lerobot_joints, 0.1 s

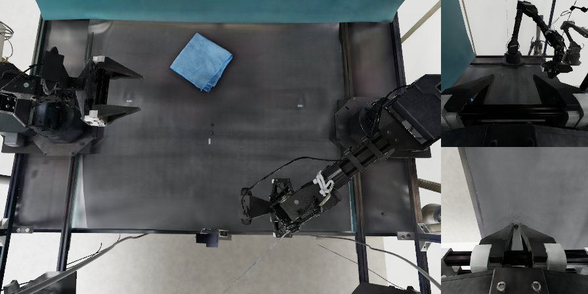R joints 40 16 19 0 56 39, -247 -181 36, 2 -2 -100, 100 1 2, 7. L joints -2 -55 68 -1 -12 0, -4 175 295, -2 -100 -1, -100 2 1, 69. Camera -268 -18 925, 22 1 -98, 1 -100 0
{"right_j1.pos": 39.9, "right_j2.pos": 16.4, "right_j3.pos": 18.7, "right_j4.pos": 0.5, "right_j5.pos": 56.2, "right_j6.pos": 39.4, "right_grip.pos": 10, "left_j1.pos": -1.5, "left_j2.pos": -55.5, "left_j3.pos": 68.0, "left_j4.pos": -0.7, "left_j5.pos": -11.8, "left_j6.pos": 0.2, "left_grip.pos": 99}

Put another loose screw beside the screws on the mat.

{"right_j1.pos": 39.8, "right_j2.pos": 16.0, "right_j3.pos": 18.2, "right_j4.pos": 0.5, "right_j5.pos": 56.3, "right_j6.pos": 39.2, "right_grip.pos": 6, "left_j1.pos": -1.5, "left_j2.pos": -55.5, "left_j3.pos": 68.0, "left_j4.pos": -0.7, "left_j5.pos": -11.8, "left_j6.pos": 0.2, "left_grip.pos": 99}
